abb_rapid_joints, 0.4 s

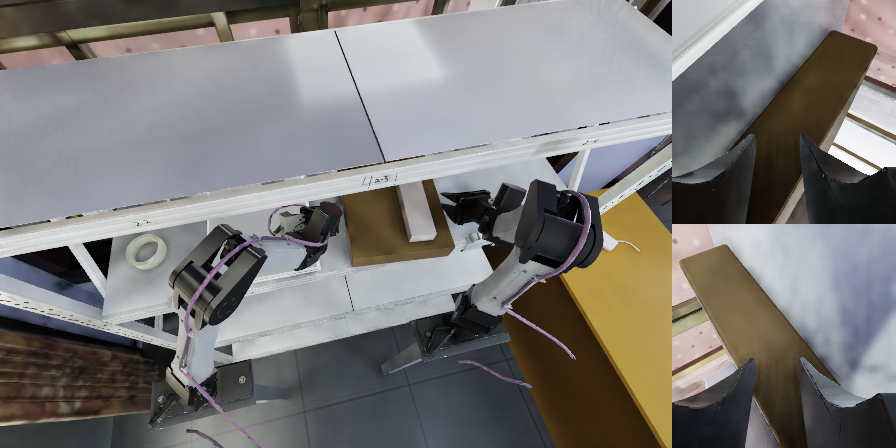R joints -35 100 27 33 -33 72, 348 -408 43, 84 8 -53, -54 6 -84, 33. L joints -51 123 65 19 -30 -116, 385 -74 42, 81 -22 -54, 54 -6 84, 32. Camera -75 22 813, 47 -11 -88, -22 -98 0
T_ROB_R: MoveAbsJ [-35.1,99.8,27.3,33.0,-33.5,71.7], vmax, fine, tool0;
T_ROB_R: g_MoveTo 32.9;
T_ROB_L: MoveAbsJ [-50.8,122.9,65.1,19.4,-29.6,-116.4], vmax, fine, tool0;
T_ROB_L: g_MoveTo 32.4;

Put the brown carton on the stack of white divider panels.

T_ROB_R: MoveAbsJ [-31.1,100.4,25.0,34.7,-37.0,73.4], vmax, fine, tool0;
T_ROB_R: g_MoveTo 33.2;
T_ROB_L: MoveAbsJ [-54.6,125.6,70.4,17.9,-26.1,-117.9], vmax, fine, tool0;
T_ROB_L: g_MoveTo 32.5;
